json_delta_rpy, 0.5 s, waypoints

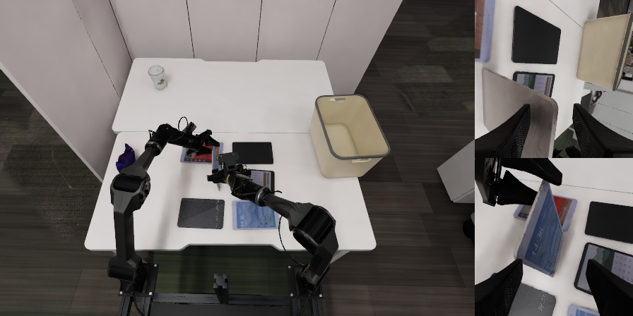R 365 2 199, 65 28 -70, 27 -95 -14, 68. L 478 53 194, 18 -78 -60, 13 -58 80, 46. Camera -152 -34 1096, 54 -1 -84, 1 -100 2

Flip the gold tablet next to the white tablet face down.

{"right": {"position": {"x": 5.3, "y": 27.7, "z": 24.9}, "rotation": {"roll": -0.2, "pitch": 4.6, "yaw": -11.5}, "grip": 0.71}}
